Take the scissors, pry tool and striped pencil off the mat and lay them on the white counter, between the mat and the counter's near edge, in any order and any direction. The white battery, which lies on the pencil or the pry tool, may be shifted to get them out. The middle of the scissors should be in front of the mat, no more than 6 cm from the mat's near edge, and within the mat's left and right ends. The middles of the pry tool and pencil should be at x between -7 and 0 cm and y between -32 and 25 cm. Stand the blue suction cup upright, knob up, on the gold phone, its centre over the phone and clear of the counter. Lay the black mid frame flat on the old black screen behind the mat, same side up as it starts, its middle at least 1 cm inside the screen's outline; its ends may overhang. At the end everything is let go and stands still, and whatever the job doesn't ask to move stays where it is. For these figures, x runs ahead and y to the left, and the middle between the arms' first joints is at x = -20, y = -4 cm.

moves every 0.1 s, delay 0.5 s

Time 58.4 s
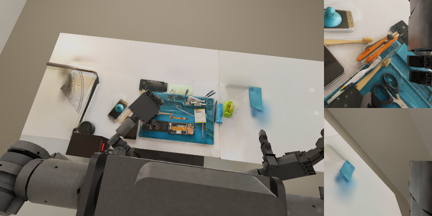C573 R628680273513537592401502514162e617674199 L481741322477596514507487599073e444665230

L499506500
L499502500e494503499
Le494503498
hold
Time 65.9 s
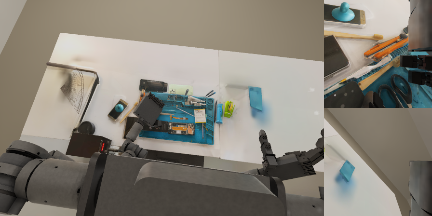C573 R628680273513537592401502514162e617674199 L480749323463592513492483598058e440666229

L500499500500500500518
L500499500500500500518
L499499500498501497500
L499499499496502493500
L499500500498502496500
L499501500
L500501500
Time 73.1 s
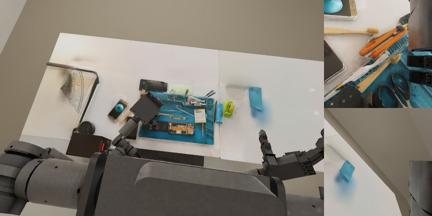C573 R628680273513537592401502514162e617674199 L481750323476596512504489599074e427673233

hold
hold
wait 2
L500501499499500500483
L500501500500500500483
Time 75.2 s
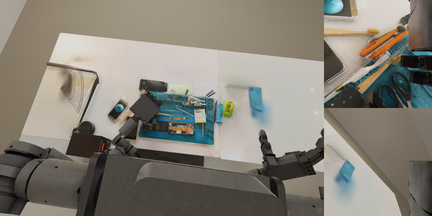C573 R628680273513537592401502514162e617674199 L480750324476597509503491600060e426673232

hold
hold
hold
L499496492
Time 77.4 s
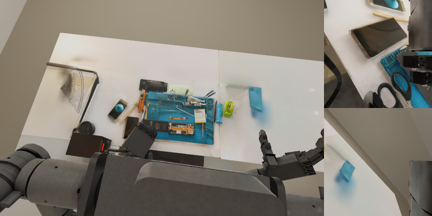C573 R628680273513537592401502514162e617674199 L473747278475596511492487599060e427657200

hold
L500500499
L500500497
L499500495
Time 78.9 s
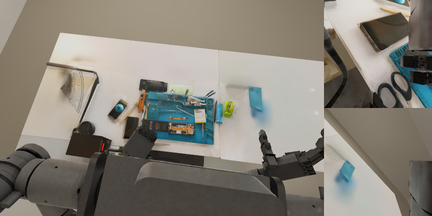C573 R628680273513537592401502514162e617674199 L472750274476596511492487599066e427657201

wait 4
L500492500
L500484501
L500482501
L500482501
L500490500
L500498500
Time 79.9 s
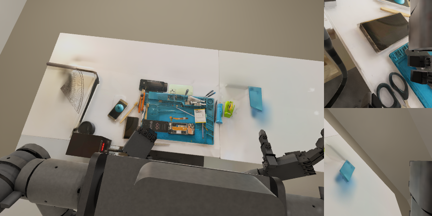C573 R628680273513537592401502514162e617674199 L472749274475596511492487599076e427657200

hold
hold
R495503502497497499460 L497493504
R490506504494494497460 L493486509
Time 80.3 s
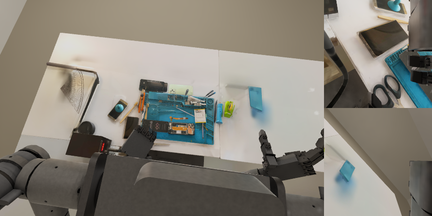C573 R628680273513537592401502514162e617674199 L472743274475596511492487599076e426653196

R482511507490488494460 L488474516
R476515510486484492460 L484465521
R473517511484482491471 L482463522
R471518511483480491486 L482464522
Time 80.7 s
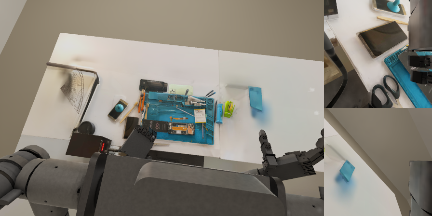C573 R628680273513538592401502513148e618674199 L471742274475596510492487599076e426652195

R470518511483480491500 L487474516
R470518512483481491500 L492483510
R470517512483480491500 L497492505
R471517512483480491500 L499498502
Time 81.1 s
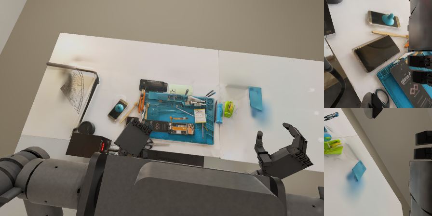C573 R620686278501554584401512493080e625672197 L466730282476596510492488599076e422648191

R471517512483480490500e529483504
R471517512483480490500e526483507
R471517511483481491500
R471517512483481491500
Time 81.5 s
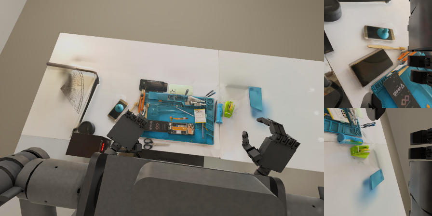C573 R606694283486576564411518459072e638667196 L461720288475596511492487599076e417647189

R468519513483481491500
R465521514483481491500
R459524515484481491500
R455527516485481492500
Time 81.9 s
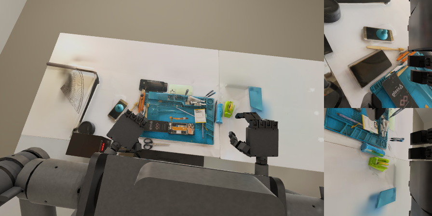C573 R592703288482592535431514429072e650661199 L461719288475596511492487599076e417647189

R452528515484482492500
R453529515484482491500
R457529512487485495500
R465529511491489496500
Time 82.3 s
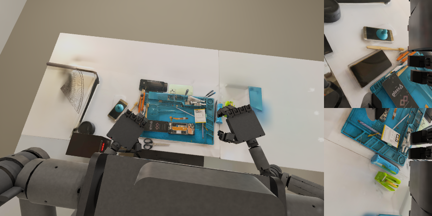C573 R579712293489599506453501412072e655658207 L461719288475596511492487599076e417647189

R480524507496494497500
R490518503
R497510501
R500502501
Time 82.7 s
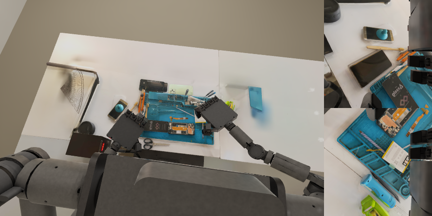C573 R557727300506597477481479404072e644665227 L461719288475596511492487599076e417647189

hold
hold
hold
R497508502
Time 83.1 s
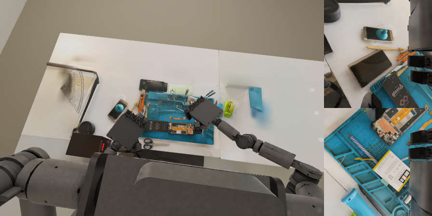C573 R549737301510595471488473405072e635666237 L461719288475596511492487599076e417647189

R494516503
R498516504
R500514502
R506508502
R510503501
R512501501
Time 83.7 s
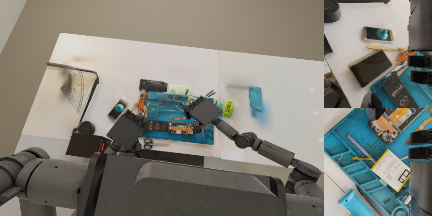C573 R548740302510595471488473405072e634666239 L461719288475596511492487599076e417647189

R512501501
R513500500
R514500500
R514500501
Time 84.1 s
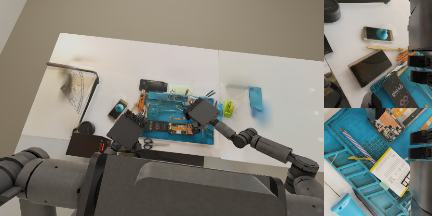C573 R548745302511595472488473404072e632664243 L461719288475596511492487599076e417647189

R514500501
R514500500
R513500500
R508500501
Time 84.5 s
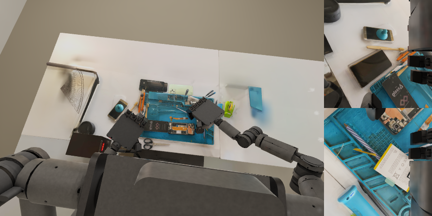C573 R554745303510595472488473405072e637662243 L461719288475596511492487599076e417647189

R503500501
hold
hold
hold
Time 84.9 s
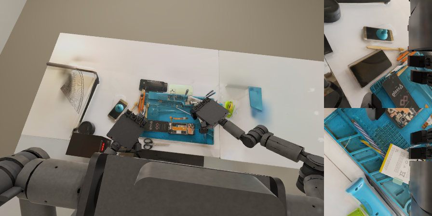C573 R559744303510595472488473404072e641660244 L461719288475596511492487599076e417647189

R492498502
R484496504
R478497505
R475499506
R484505503
R495509500
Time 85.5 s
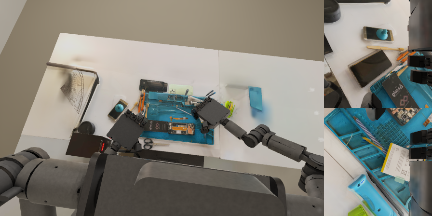C573 R560744303511595472488474404072e641659244 L461719288475596511492487599076e417647189

R500506501
hold
hold
hold
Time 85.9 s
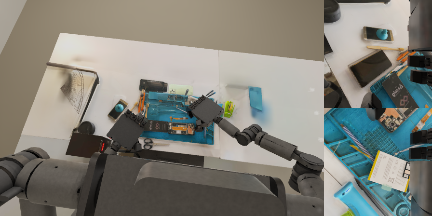C573 R552744305511595472488473404072e635662245 L461719288475596511492487599076e417647189

hold
R506500499
R512500499
R514500500
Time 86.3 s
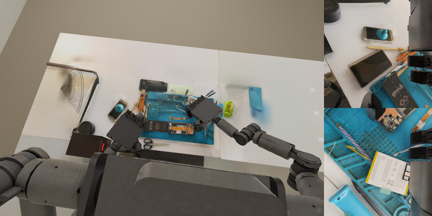C573 R552746306511595472488473404072e634662246 L461719288475596511492487599076e417647189

R515501501
R514500501
R514500501
R514500501
R513500501
R507500501
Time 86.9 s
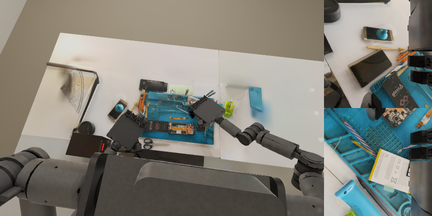C573 R556746306510595472488473405072e637660247 L461719288475596511492487599076e417647189

R502500500
hold
hold
hold
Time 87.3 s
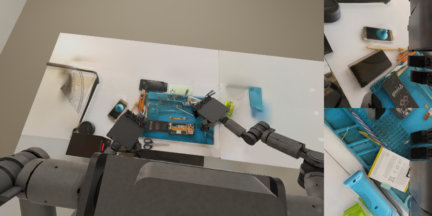C573 R561746306511595472488473404072e640658247 L461719288475596511492487599076e417647189

R501499503501498498500
R502499506503495497500
R502498507504493496500
R504499508505492495500
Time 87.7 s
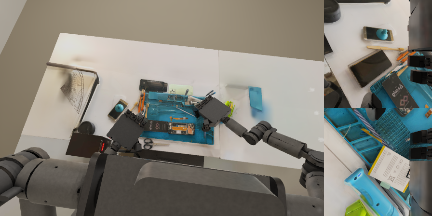C573 R563746306511595472488473404072e641657247 L461719288475596511492487599076e417647189

R502498508505493495500
R501498507504493495500
R498499506504492496500
R496500506505491496500
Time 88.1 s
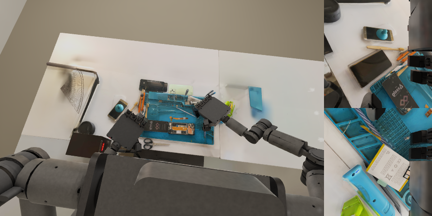C573 R564746307515596475492476403072e641656250 L461719288475596511492487599076e417647189

R495500505505492496500
R495501505505492496500
R496503503503494498500
R498505502502497499500
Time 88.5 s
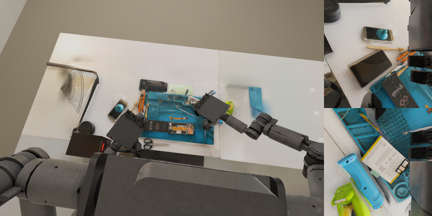C573 R564745310525596484502483402072e640652255 L461719288475596511492487599076e417647189

R499503501
hold
hold
hold
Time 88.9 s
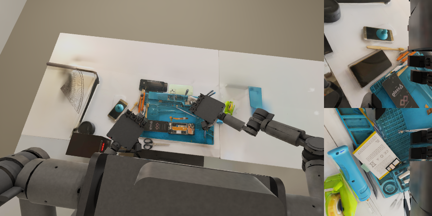C573 R562746312531595494513489401072e636650259 L461719288475596511492487599076e417647189

R499502499
R499503497
R500503498
R500503500
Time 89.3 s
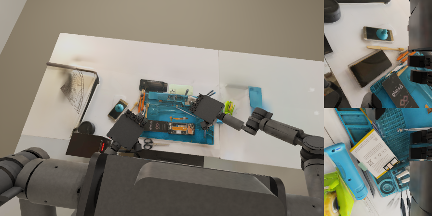C573 R562746313532595496515491402072e635650260 L461719288475596511492487599076e417647189

hold
hold
hold
hold
R499500498
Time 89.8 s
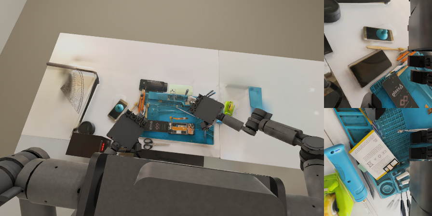C573 R562747312532595496515491402072e635650259 L461719288475596511492487599076e417647189

R499499496
R498499494
R497500493
R496500493
R495500492
R495500492
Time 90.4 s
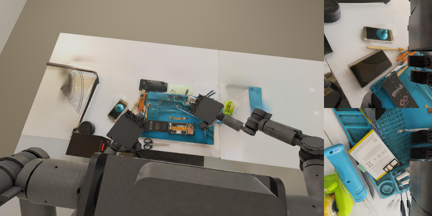C573 R561748312532595496515491402071e634651259 L461719288475596511492487599076e417647189

R495500492
R495500493
R495500494
R496501496
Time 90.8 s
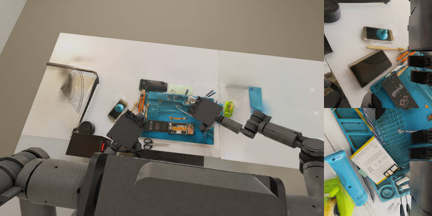C573 R560748310532595497515491402071e635652258 L461719288475596511492487599076e417647189

R497501497
hold
hold
hold
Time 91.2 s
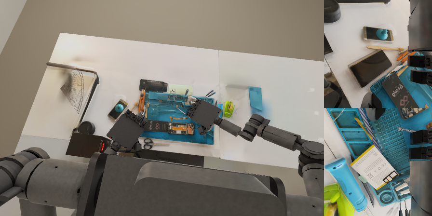C573 R558748306533595497515491402071e636654255 L461719288475596511492487599076e417647189

hold
R502492500499501500500
R503485501499502500500
R505490484498512503500
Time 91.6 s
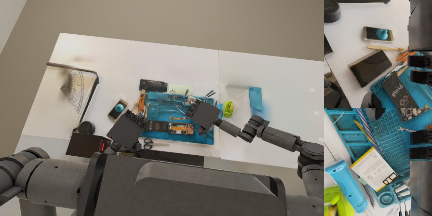C573 R557748305532595496515491401071e636655254 L461719288475596511492487599076e417647189

R506494468496522505500
R504499456493524507500
R504502465494517506500
R505501464493520506500
R505499465496521504500
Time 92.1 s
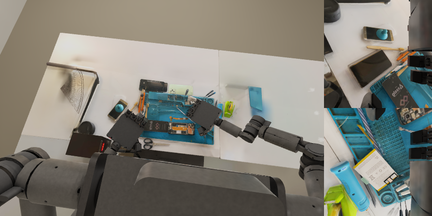C573 R557745304533594495514489402071e638654254 L461719288475596511492487599076e417647189

R501502464495519506500
R504505474497516502500
R504506478499514500500
R502506481500512501500
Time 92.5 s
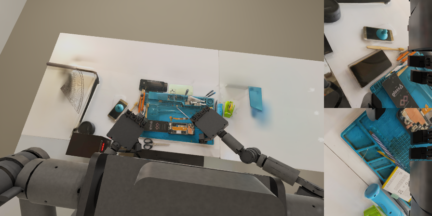C573 R561743291521596481481485403071e637670218 L461719288475596511492487599076e417647189

R502506484500509500500
R501503491500505500500
R499501497
hold
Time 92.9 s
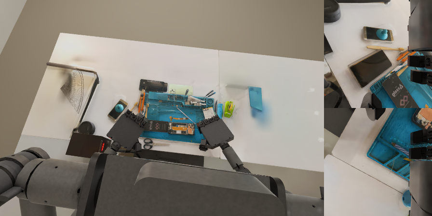C573 R562743278510596473456479412071e630672200 L461719288475596511492487599076e417647189

hold
hold
R500503502
R500506504
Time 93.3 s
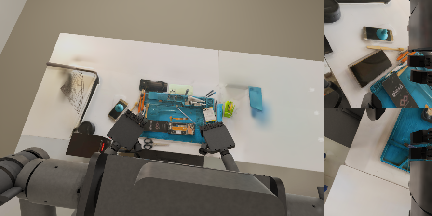C573 R563745273506596472446479418071e627671194 L461719288475596511492487599076e417647189

R500504503
hold
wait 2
R500500497
R500500493
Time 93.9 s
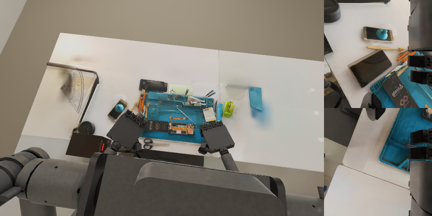C573 R563746274505596472446479418070e626672195 L461719288475596511492487599076e417647189

R499500492
R499500492
R499500492
R499500492
R499500492
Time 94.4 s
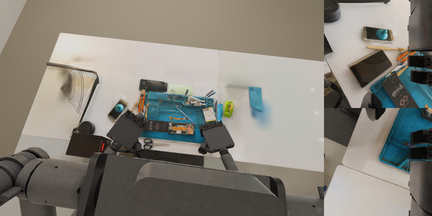C573 R563747274506596472446479418071e626672195 L461719288475596511492487599076e417647189

R499500493
R500501496
hold
hold
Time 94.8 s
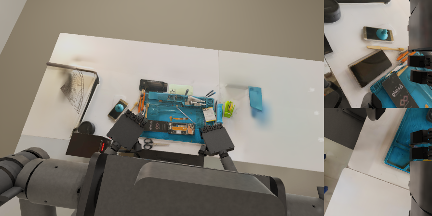C573 R563746271506596472446479418071e626671194 L461719288475596511492487599076e417647189

hold
R501495502500501498500
R502491504500502497500
R503494509500506496500
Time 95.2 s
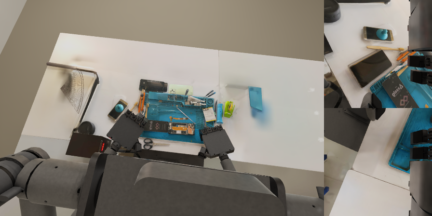C573 R562747268505596472446479418072e626671192 L461719288475596511492487599076e417647189

R507499513501509492500
R506500513501510492500
R505501512501510492500
R504500511501509493500
R504500510500507495500
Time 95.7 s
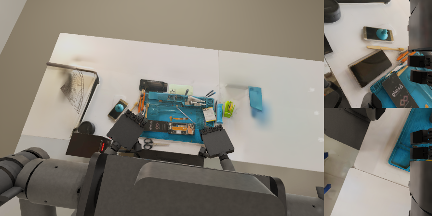C573 R563745269509596472444482419072e624671191 L461719288475596511492487599076e417647189

R502500506500503497500
hold
hold
hold
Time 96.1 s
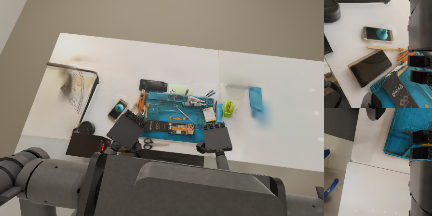C573 R566745274517594471431491429072e613673192 L461719288475596511492487599076e417647189

R497502501
R494505503
R492504504
R490502505
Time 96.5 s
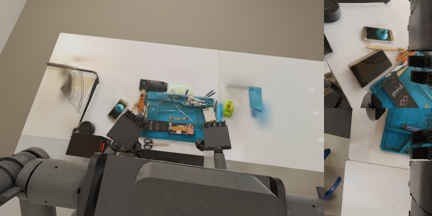C573 R567745276519593470427493432072e609673194 L461719288475596511492487599076e417647189

R490501507
R492500509
R494500510
R494500511
R494500511
